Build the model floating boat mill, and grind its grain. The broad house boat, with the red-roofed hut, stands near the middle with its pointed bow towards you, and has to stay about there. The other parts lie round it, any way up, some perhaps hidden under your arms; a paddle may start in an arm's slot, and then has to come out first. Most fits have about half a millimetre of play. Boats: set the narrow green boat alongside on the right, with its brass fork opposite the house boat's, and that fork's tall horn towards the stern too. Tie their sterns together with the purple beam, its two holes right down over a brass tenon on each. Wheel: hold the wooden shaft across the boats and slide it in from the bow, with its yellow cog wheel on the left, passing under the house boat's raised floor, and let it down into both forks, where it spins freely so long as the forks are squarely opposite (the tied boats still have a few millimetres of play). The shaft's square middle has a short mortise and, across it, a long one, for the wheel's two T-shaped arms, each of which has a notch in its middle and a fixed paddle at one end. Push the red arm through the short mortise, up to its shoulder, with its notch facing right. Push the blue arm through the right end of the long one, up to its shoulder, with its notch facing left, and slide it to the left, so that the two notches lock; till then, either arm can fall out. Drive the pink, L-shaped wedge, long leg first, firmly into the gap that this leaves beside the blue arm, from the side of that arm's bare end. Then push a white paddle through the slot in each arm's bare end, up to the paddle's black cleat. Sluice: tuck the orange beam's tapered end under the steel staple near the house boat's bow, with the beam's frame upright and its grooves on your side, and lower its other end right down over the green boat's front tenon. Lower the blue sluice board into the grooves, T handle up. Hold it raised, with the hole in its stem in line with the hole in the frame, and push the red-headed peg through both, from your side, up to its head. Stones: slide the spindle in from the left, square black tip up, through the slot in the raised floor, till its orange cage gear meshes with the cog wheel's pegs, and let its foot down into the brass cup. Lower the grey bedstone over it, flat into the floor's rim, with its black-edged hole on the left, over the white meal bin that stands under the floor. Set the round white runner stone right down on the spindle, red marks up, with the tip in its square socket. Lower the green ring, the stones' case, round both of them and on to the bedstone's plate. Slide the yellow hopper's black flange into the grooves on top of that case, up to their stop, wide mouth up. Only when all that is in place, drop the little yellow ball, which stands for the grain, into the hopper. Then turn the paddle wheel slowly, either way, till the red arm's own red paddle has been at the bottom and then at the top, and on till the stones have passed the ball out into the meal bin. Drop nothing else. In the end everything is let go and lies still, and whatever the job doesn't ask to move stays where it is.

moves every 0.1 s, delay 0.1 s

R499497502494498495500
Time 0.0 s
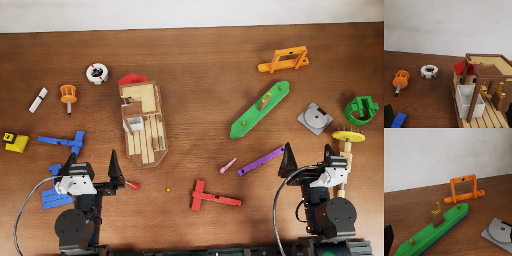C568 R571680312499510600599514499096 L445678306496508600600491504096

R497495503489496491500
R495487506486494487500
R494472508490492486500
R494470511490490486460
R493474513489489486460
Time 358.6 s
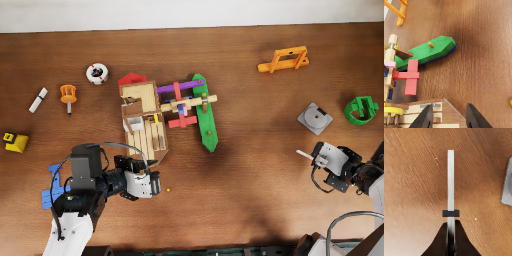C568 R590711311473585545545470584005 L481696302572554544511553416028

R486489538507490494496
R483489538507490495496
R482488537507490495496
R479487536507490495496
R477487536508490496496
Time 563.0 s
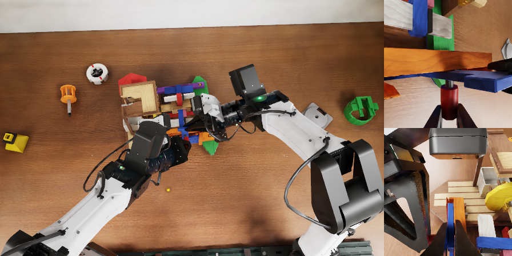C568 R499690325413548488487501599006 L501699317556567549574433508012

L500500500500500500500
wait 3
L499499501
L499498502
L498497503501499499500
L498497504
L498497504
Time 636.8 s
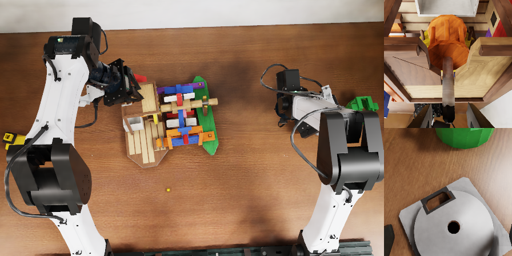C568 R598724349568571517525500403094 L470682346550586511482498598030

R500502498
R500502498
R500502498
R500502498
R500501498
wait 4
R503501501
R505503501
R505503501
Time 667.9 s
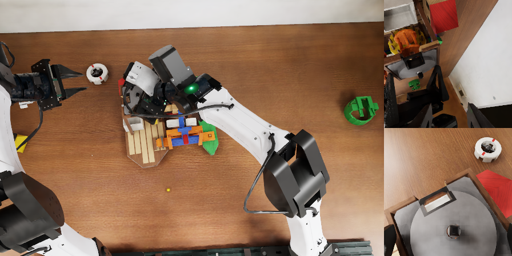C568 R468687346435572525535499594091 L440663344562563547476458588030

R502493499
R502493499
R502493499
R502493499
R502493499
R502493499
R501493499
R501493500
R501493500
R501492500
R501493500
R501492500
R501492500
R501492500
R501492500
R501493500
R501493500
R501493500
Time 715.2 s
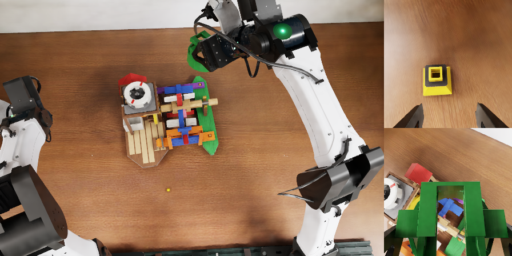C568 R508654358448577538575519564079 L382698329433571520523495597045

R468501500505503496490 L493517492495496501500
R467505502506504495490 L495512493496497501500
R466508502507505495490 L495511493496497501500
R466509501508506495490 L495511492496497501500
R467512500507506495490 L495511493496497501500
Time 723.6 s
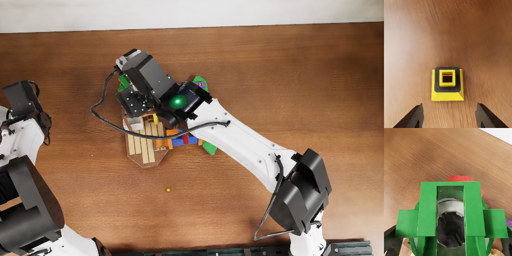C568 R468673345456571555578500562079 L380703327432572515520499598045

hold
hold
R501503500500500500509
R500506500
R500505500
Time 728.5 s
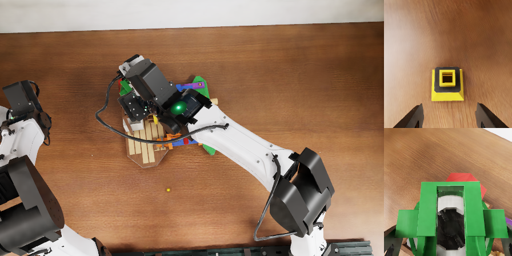C568 R468677346455570556578501562080 L380703327432572515520499598045

R502509499
R502509499
R502509499
R502509499
R502509499
R502509499
R504508499
R506507499498501497500
R505507499498501497500
R502502500
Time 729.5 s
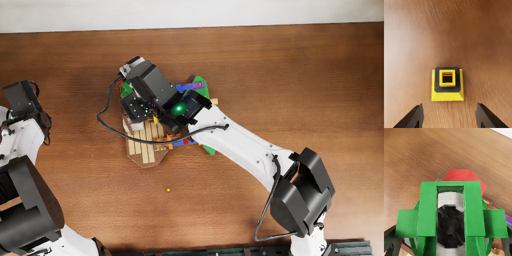C568 R469679345456571555578500562080 L380703327432572515520499598045

hold
R501499502
R501499502
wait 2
R500498502
R499498502
R499498502
R499498502
R499498502
R499498502
R499498502
R499498502
R499498502
R500498502
R500498502
R500498502
R499498502
R499498502
R499498502
R499498502
R500498502
R500498502
R499498502
R499498502
R496492500502500502500
R493487499503499504500
R495489499502499503515
R497489500502500503515
R497489500502500503508
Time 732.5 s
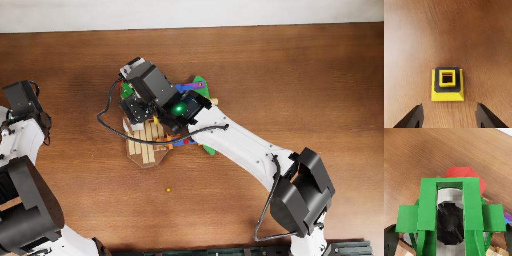C568 R469679345456572555578500562090 L380703327432572515520499598045

R496489500502500503500
R496489500502500503500
R496489500502500503500
R498491501502500502500
R499494501
R501497502501500501500
R501497502
R500496502
R500496501
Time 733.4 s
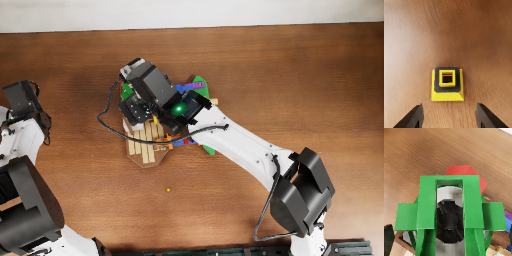C568 R470680344457572554578500562094 L380703327432572515520499598045

R499496501
R500496501
R500496501
R500496501
R499496501
R499495501
R499495501
R499495501
R499495501
R499495501
R499495501
R499495501
R500496501
R500496501
R500496500
R500496500
R500496500
R500496500
R499496500
R499496500
R499496500
R500496500
R500496500
R500496500 L494506501
R499496500 L488511502
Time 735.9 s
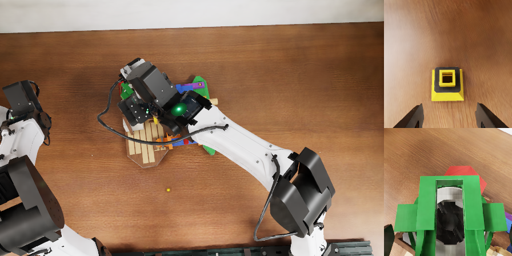C568 R469680345457572555578500562094 L380703327431571515520498598045

R499496499 L489512501
R499496500 L491514501498500500500
R500496500 L492511503
R500496500 L492511503
R500496500 L492510501
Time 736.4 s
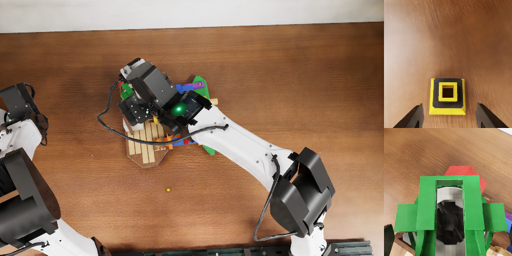C568 R469680345457572555578500562094 L376707327430570514518498598045

R500496500 L493508502
R499496500 L494508503
R499496500 L494508504
R500496500 L495508504
R500496500 L496506504
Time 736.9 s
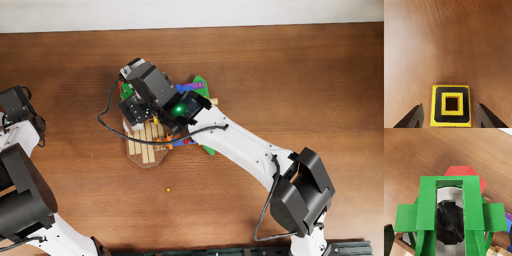C568 R469680345456572555578500562094 L373710327430570513517499599045

R499496499 L498504504
R499496499 L499502504
R500496500 L499501504
R500496500 L499501503
R500496500 L500501502
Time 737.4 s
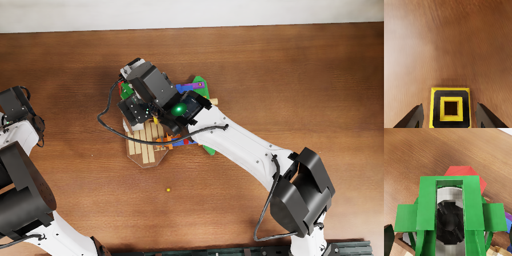C568 R469680345456572555578500562094 L372711327430570513518499598045

R500496500 L500501502
R500496500 L500501502
R499496500 L500501502
R499496500 L500501502
R499496500 L500501502
R500496500
R500496500
R499496500
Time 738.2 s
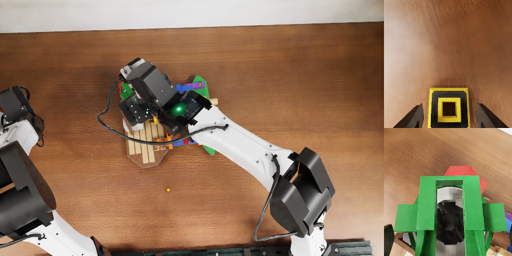C568 R469680345456572555578500562094 L372711328431571514519499598045

R499497500
R499496499
R500496500
R500497500
R500497500
R500497500
R500497500
R500497499
R500497499
R500497499
R500497500
R500497500
R500497499 L498501500
R500497499 L496503500
R500497499 L497503500
R500497500 L499502500
R500497500 L501501501499500500460
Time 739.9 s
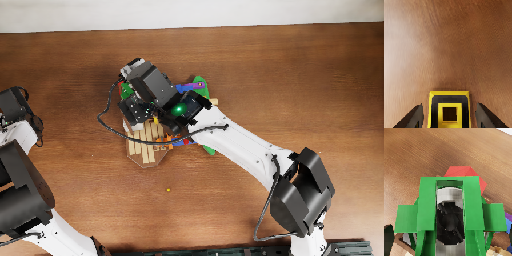C568 R469680345456571555578500562094 L371712328431571514518499598045

R500497500 L501500501500500500460
R500497500 L501500500500500500479
R500497500 L501501499499500500482
R500497500 L502501500499500500482
R500497499 L502500500500500500482
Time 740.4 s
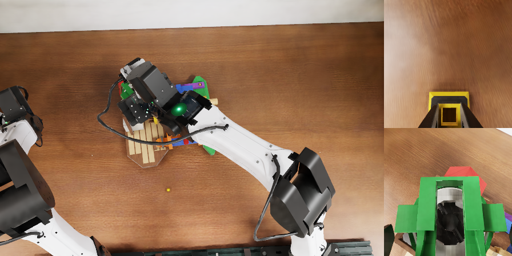C568 R469679345456571555578500562094 L370712328431571514518499598018

R500498499 L502501499
L502501499
L502501499
L502501499
L502501499
L502501499
L502501499
L502501499
L502501499
L501501499
L501501498
L501501498
L501501498
L501501499
L501501499
L501501499
L501501498
L501501498
L501501498
L501501498
L501501498
L501501498
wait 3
R504493494 L500489500
R509485487 L500477501
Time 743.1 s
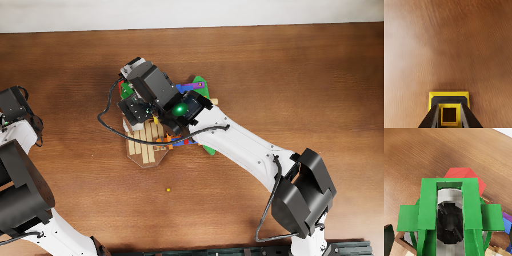C568 R470679344456571555578500562094 L370712328430570514518499598018

R515478485499501501500 L500466503
R518473487499502504500 L498457508504500502490
R519475493497505509500 L500450519511501503490
R522481497494508512500 L505446527516502503490
R523487501491510515500 L515451535519504501490
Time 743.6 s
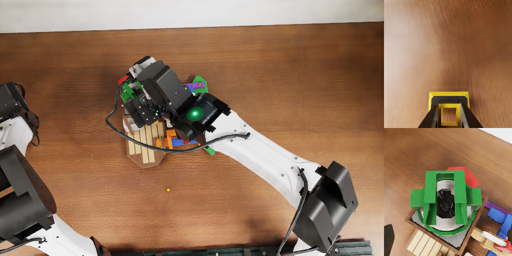C568 R476670340454569556579503561094 L372706326432573511518502598018

R522488504491511517500 L523456541521506499490
R517489503491509516500 L523463538520506498490
R515489501491508516495 L524463538521506498490
R516489501491508516495 L526461539522506497490
R516490501492508516495 L527462537522506497490
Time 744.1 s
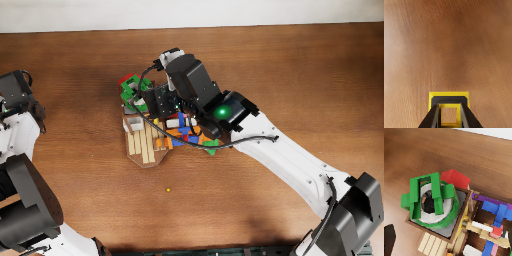C568 R486664341448564556583524550090 L381696339435570531525482595018

R517489500492508517495 L530462535522507496490
R517490499491508517495 L532462533521507495490
R517491499491507516495 L533465530519507494490
R517490498491507517495 L536467528519508493490
R517490497491507517495 L537466527519508492490
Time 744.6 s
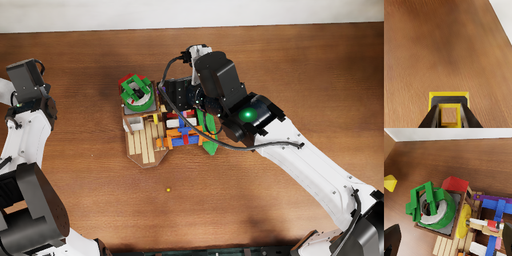C568 R493659341442557558581543539081 L393688350442564550531460586018

R517491497491506517495 L537465524518508492490
R517491496491506517500 L539466522518509492490
R518492495490506517500 L540466521518509491490
R517493494490505517500 L540467519517509491490
R517492494491505517500 L542467518516510491490
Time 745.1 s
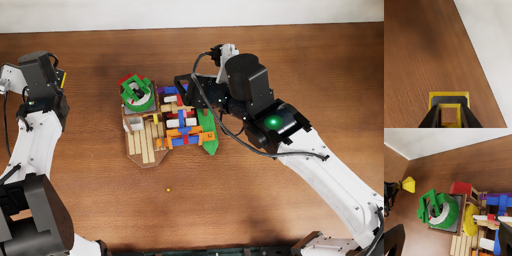C568 R501655340437550559574560529076 L405680358452558566534443575018

R517493493491504517500 L543466516516510490490
R517493492491504517500 L543466514515510490490
R516493493491504517500 L543465512515511490490
R514492494491503518500 L544464511515511490490
R513493495490503518500 L544465509515511489490
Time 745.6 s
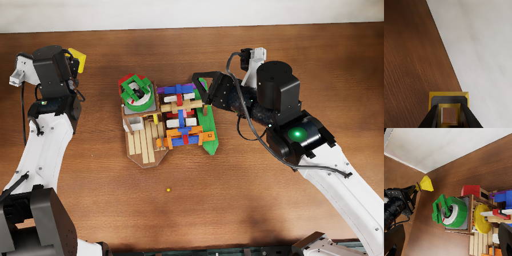C568 R509650338431539561562576520076 L420671364466550580535428560018

R511493497490502518500 L545465507514512489490
R510491498491502518500 L545465505513512489490
R509491499491501518500 L545464504513512489490
R509491498491500518500 L546463501513513489490
R510491497491500518500 L546463499513513488490
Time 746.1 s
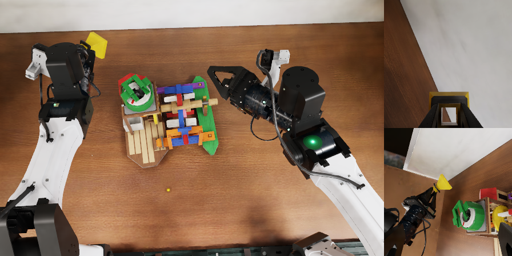C568 R515644337427526563544589514076 L436661367482540590532416544018

R510491497491499518500 L545464497512513488490
R510490496491499518500 L546464496512514488490
R511491495491498518500 L546464493511514488490
R511492494490497518500 L546464492511514488490
R506496495491497512500 L545463490511515488490
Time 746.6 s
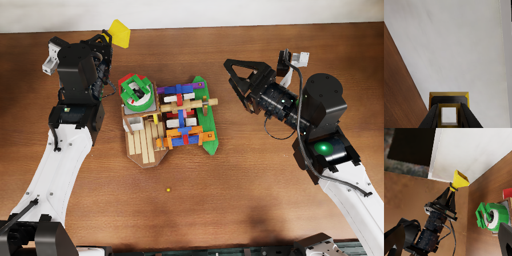C568 R520638336423511563523597510076 L452652367499529596525407528018

R501501497492497507500 L545463488510515488490
R499504499494498504500 L544465486509515489490
R500505501496499502500 L545466483510516488490
R500504502497500502500 L546468481510517488490
R500503503 L542473482508516489490
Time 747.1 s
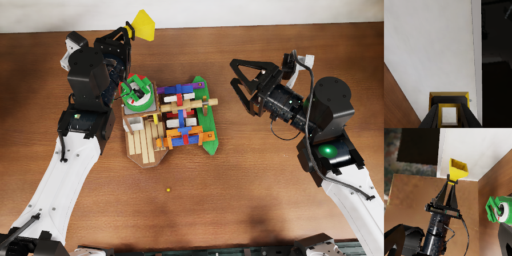C568 R521637335421509561515599505076 L467642363518516597515402514018

R500503503 L543481480507517488490
R500503503 L545486477508517488490
R500504503 L540490478506516489490
R500504503 L540494475505517490490
R500504503 L537494474506517490490
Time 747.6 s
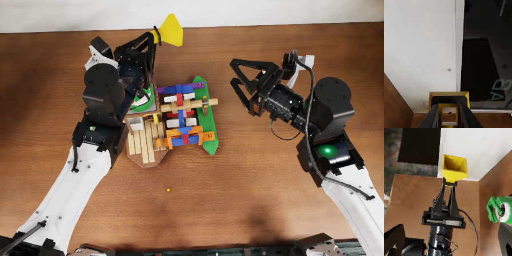C568 R521637335421508561514599505076 L484639357537503593502400503018

R500503503 L536494473506517490490
R500503503 L526493480504512493490
R500503503 L521492481503511494490
R500503503 L519489481504510495490
R500503503 L519489480504510495490
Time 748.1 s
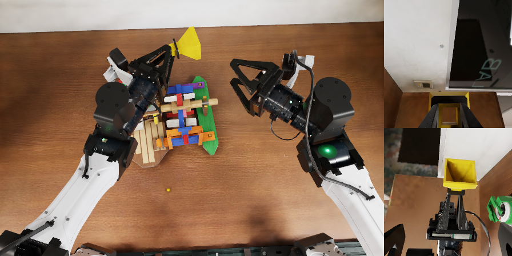C568 R521637335421508561514599505076 L492641351549496587493400499018

R500503503 L518489481504510495490
R500503502 L515489484504509496490
R500503502 L514490485503508496490
R500503502 L513489486504508497490
R500503502 L513489486504507497490
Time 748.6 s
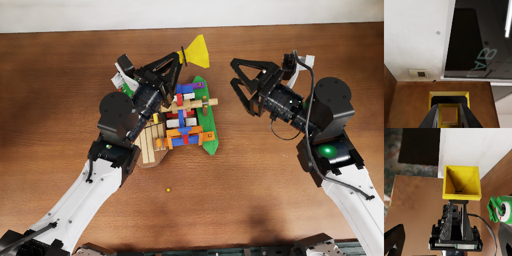C568 R521637335421508561513599504076 L496642347554493584489401498018

R499503502 L513489486504507497490
R499502501 L511489487503507497490
L509488490503506498490
L507487491503505498490
L506487492504504499490
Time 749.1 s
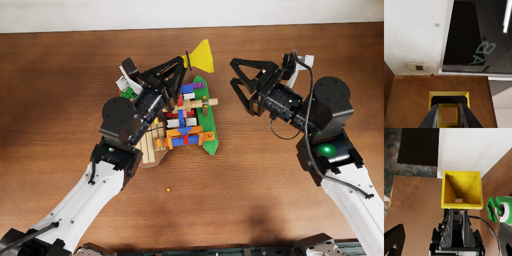C568 R521637335421508561513599504076 L498643345557491582487401498018

L506487492504504499490
L506487492503504499490
L506487492503504499490
L506487492503504499490
L506487492503504499490
L506487492503504499490
L506488493503504499490
L506488493503504499490
L505489494503503499490
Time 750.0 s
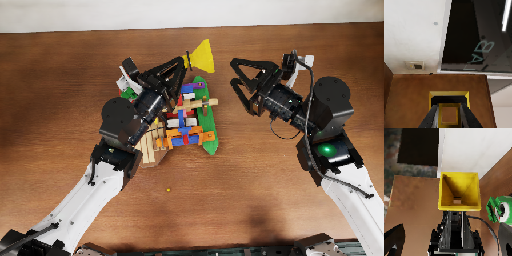C568 R521637335421509561513599503076 L499642345557490581487401497018

L504490495502502499490
L504490495502502499490
L503490496502502499490
L503491496502502499490
L502492496
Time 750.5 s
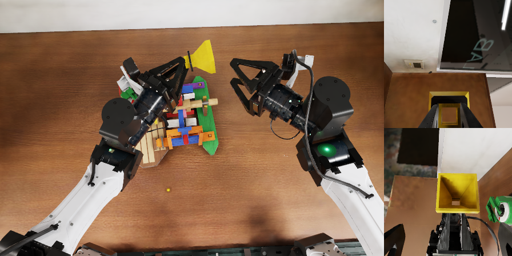C568 R521637335421509561513599503076 L499641344558490581486401497018

L502492496
L502492496
L503492496
L503492496502502500490
L502493497
L502493498
L502494498
L502494498
L502494498
L502494498
L502494498
L502494498
L502494499
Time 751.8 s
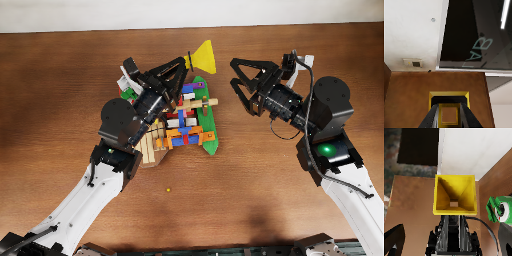C568 R521637335421509561513599503076 L499641343559489580486401497018

L502495499
L501495500
L501495500
L501495500
L501495500
L501495500
L501495500
L500495500
L500495500
L500495500
L500495501
L500496501
L500496501
L500496501
L500496501
L500496501
L500496501
L500496501
L500498501
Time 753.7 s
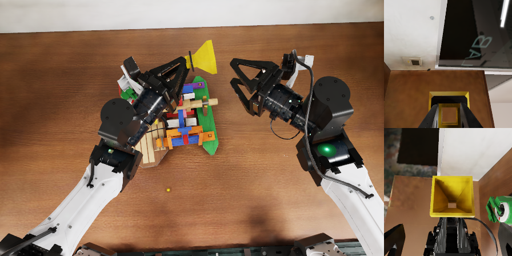C568 R521637335421509561513599503076 L500640343559488580486401496018

hold
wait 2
R493500505500499500500
R487501510
R489499510
R487495508
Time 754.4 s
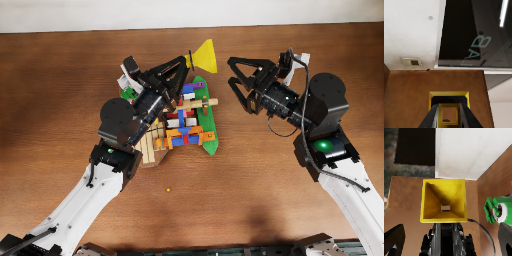C568 R520640337421511560514599501076 L500639343559488580486401496018

R488491508502500501500
R488491509
R491493508
R492493507
R492493506
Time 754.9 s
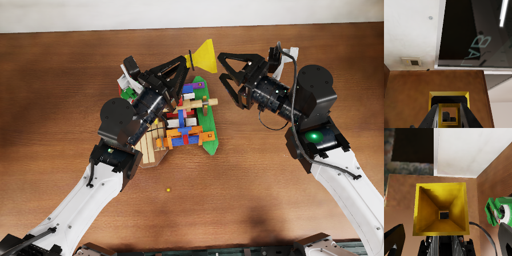C568 R515640340420511559515599501076 L500639343559488580486401496018

R492493507
R492493507
R494493506
R495493504
R497493502
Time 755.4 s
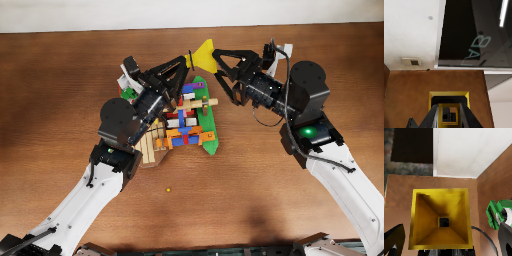C568 R513640342420511559515599501076 L500639343559488580486401496018

R498492502
R498492501
R498492501
R498493501
R498493501
R498493501
R498493501
R498493501
R499494501
R499496501
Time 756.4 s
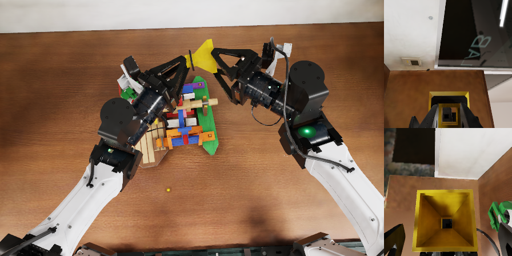C568 R513639342420510559514599502076 L500639343559488580486401496018

R499498501
hold
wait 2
R497499502
R495499503
R496499503
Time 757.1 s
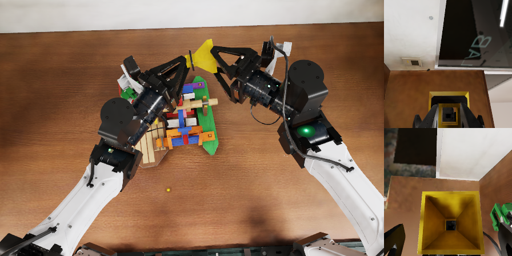C568 R512638343420509560514599502076 L500639343559488580486401496018

R498500502
R500500501500500499460
R500500500500500499460
R500500500500500499460
R500500500500500499460
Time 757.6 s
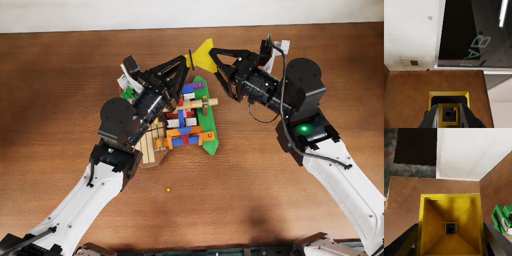C568 R511638343420509560514599502050 L500639343559488580486401495018

R500500500500500499460
R500500500500500499460
hold
hold
hold
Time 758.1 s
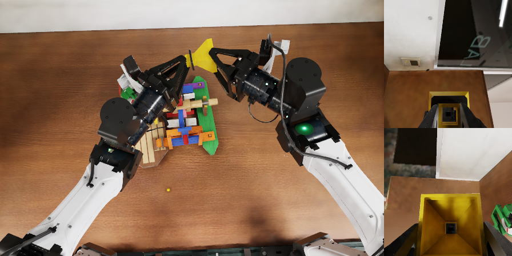C568 R511638343420510560514599502050 L500639343559488580486401495018

hold
hold
L500501499500500500514
L500501499500500500514
L500501499500500500512
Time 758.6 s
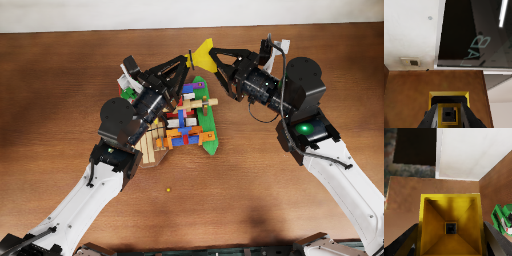C568 R511638343421510560514599502050 L500639343559488580486401495031

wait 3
L495502493
L489502486
L486503480
L485502479
L486504483
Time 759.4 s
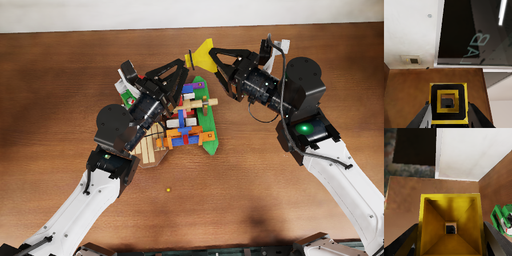C568 R511638344421510560515599502050 L498639339560487579486401494031

L490507489
L492507491
L492507491
L491507490
L490506490
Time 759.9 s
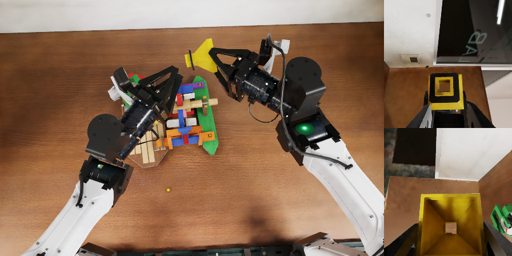C568 R511638344421510560515599502050 L496639335560486579486401494031

L490506490
L491506491
L494507493
L495507495
L496507497497500499500
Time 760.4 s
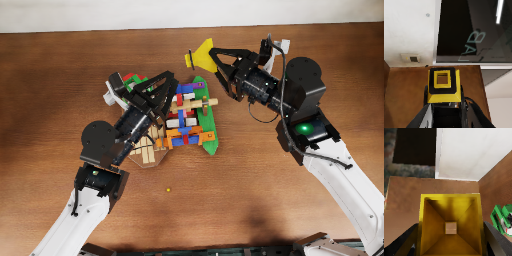C568 R511638344421510560515599502050 L494639333560486579486401493031

L496506497497500499500
L496506497497499499500
L495506498
L495505498
L495506498
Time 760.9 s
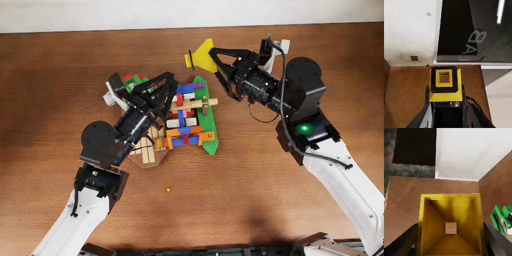C568 R511638344421510560515599502050 L494639333561487578486401494031

L496506498
L495506498
L495506498
L495506498
L495506498
L496506498
L496504499
L497502500
L497502500
L498502500
